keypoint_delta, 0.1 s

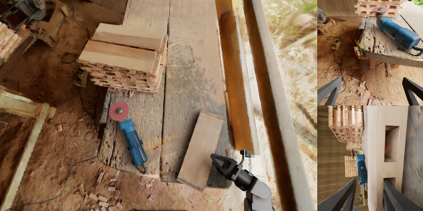R 223 574 -15, -74 24 62, 23 97 -10, 42. L -232 559 -195, 2 37 93, 100 -1 -2, 99. Camera 634, 0 94 35, 100 0 0

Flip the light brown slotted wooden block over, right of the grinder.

R490501502508540493488458502 L500498501
